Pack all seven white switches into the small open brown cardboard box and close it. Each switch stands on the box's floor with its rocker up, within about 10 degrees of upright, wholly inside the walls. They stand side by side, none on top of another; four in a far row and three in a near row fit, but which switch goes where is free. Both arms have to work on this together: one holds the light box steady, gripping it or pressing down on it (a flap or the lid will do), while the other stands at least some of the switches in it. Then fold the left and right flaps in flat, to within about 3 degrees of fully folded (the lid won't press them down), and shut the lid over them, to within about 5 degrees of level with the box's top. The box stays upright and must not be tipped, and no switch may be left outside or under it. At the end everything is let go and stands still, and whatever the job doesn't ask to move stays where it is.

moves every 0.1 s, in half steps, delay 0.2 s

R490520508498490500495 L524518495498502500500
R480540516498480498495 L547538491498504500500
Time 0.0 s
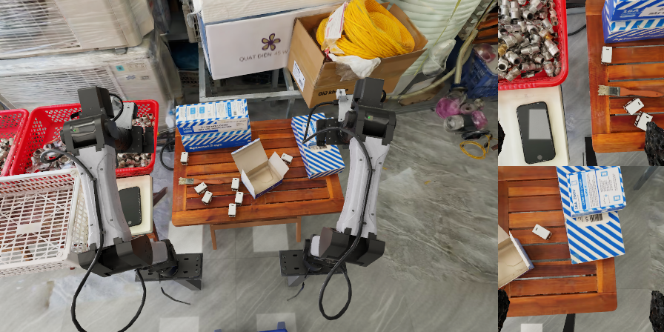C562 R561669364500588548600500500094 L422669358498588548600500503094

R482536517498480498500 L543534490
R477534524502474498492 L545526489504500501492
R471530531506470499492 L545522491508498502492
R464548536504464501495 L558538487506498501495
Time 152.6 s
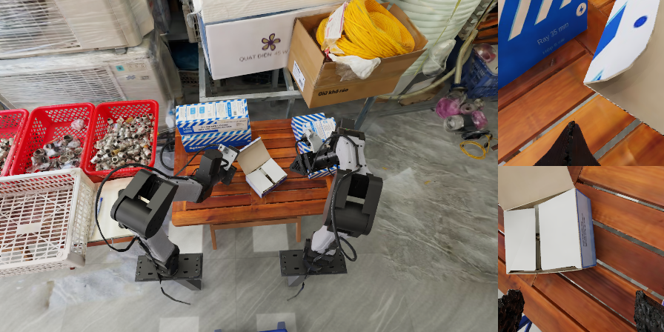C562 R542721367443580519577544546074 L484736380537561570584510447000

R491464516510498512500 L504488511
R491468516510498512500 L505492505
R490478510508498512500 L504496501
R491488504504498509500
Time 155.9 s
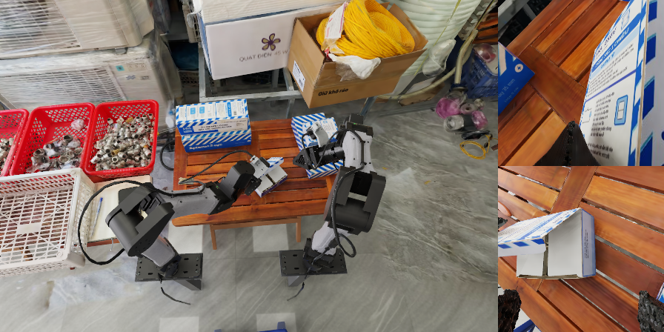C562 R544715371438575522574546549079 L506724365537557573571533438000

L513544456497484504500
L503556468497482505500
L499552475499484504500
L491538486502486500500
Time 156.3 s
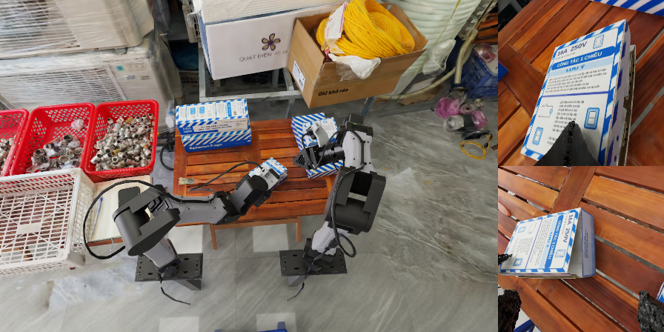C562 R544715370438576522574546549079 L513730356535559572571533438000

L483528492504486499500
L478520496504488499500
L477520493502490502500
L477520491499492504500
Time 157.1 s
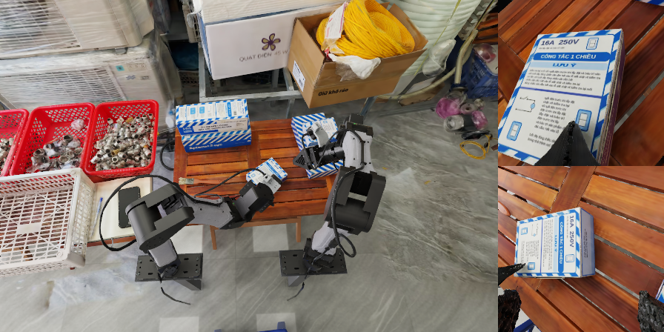C562 R544715370438576522574546549079 L513732355535557575574532441000

L477472485498494508506
L470454465496498507533
L466438446495500505528
L466434448498500502518
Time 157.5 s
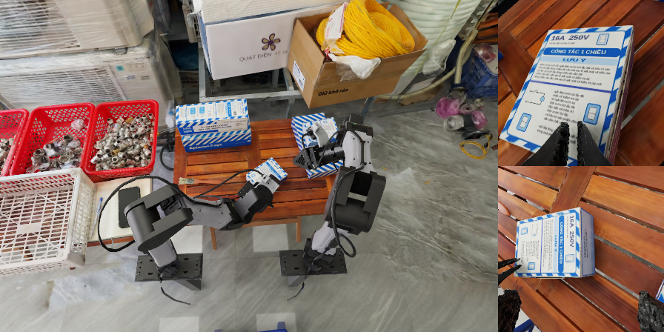C562 R544715370438576522574546549079 L511731354532557576575534443018

L459448451499498504532
L456468456496496509532
L457476461496496509517
L461474470498496508500
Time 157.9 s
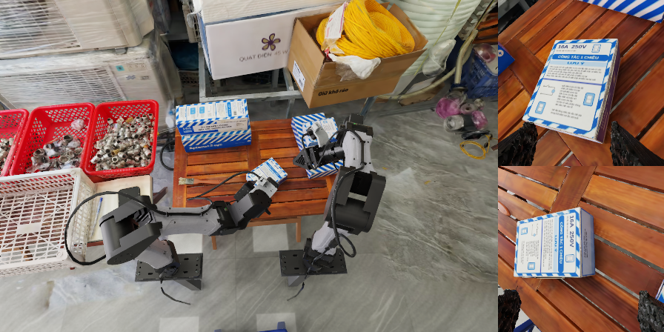C562 R544715370438576522574546549079 L509721346534556575575532442066

L466474475499496506500
L471478482499496504500
L475480485499496504513
L478478487502496502513
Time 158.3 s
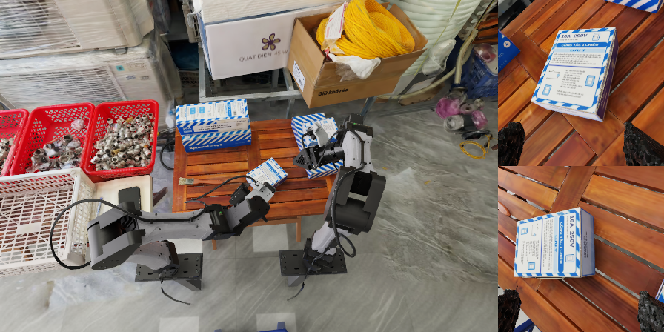C562 R544715370438576522574546549079 L506719342533558575575533442067

L480474486502498502507
L480470486
L480470486
L484472491
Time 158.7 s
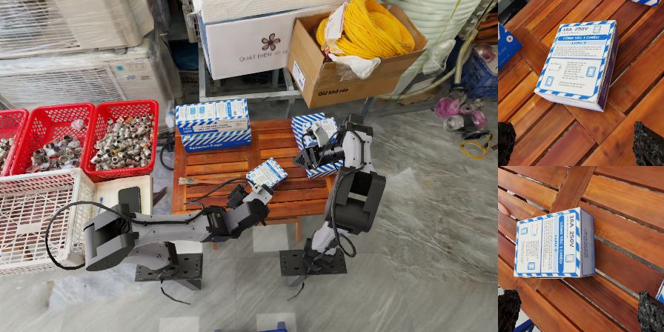C562 R544715370438576522574546549079 L504718339532559575574533442079

L489476496
L490478500
L492478500
L494476501
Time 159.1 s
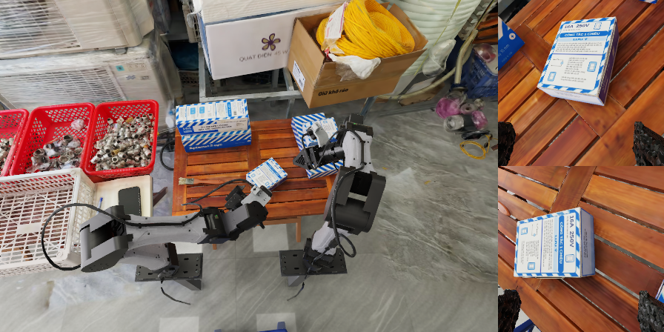C562 R544715370438576522574546549079 L503717338531559574574534442079

L494476501
L496478501
L500480502
L504486501
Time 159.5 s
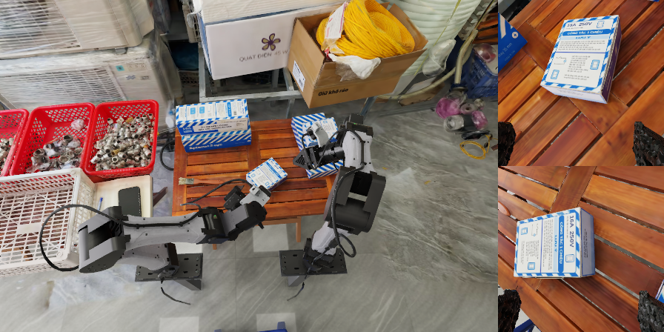C562 R544715370438576522574546549079 L502716338531559575574534443079

L504492501
hold
hold
hold
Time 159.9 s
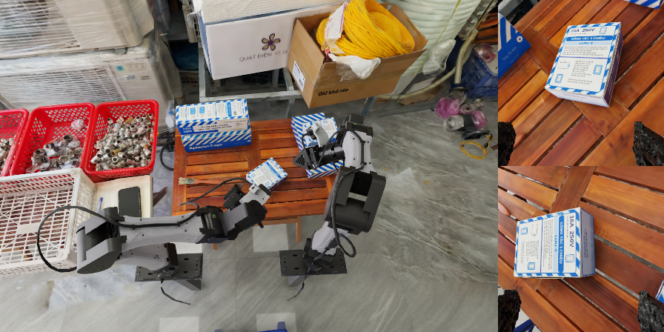C562 R544715370438576522574546549079 L502714339531558575575534443079

hold
hold
hold
hold
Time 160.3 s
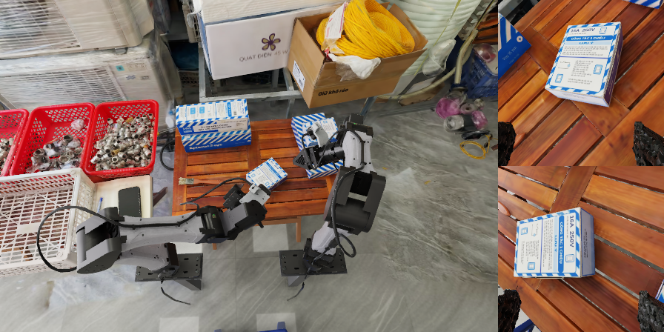C562 R544715370439576522574546549079 L502714339531558575575534443079

hold
hold
hold
hold
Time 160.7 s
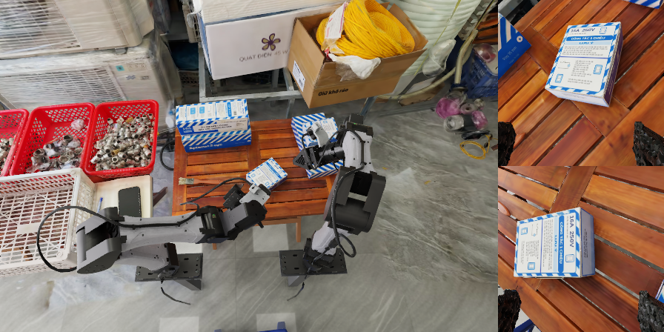C562 R544715370439576522574546549079 L502714339531558575575534443079

hold
hold
hold
hold
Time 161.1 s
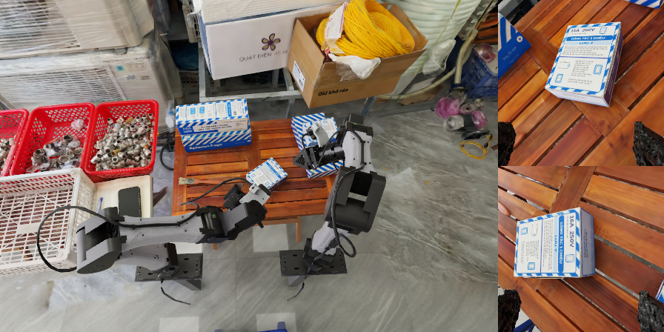C562 R544715370439576522574546549079 L502714339531558575575534443079

done
